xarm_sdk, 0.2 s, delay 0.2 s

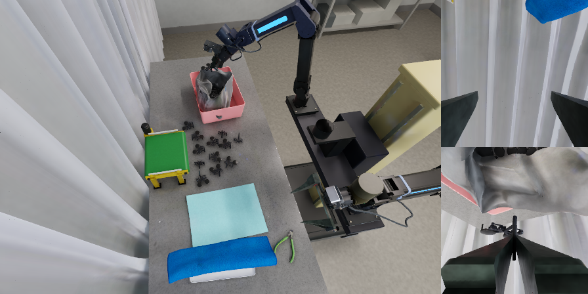R 382 -509 224, 57 -29 -77, 45 89 0, 4. L 247 251 290, 99 -1 -10, 0 100 -9, 86. Camera 514 405 934, -10 -53 -84, -98 19 0
right.set_servo_cartesian([382.2, -508.8, 224.4, -179.9, 39.4, 153.1])
right.set_gripper_position(42)
left.set_servo_cartesian([246.5, 251.3, 290.2, -138.7, 82.2, -139.2])
left.set_gripper_position(850)

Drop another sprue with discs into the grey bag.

right.set_servo_cartesian([384.0, -508.1, 226.9, -180.1, 39.8, 153.9])
right.set_gripper_position(0)
left.set_servo_cartesian([246.6, 251.3, 290.1, -138.9, 82.2, -139.4])
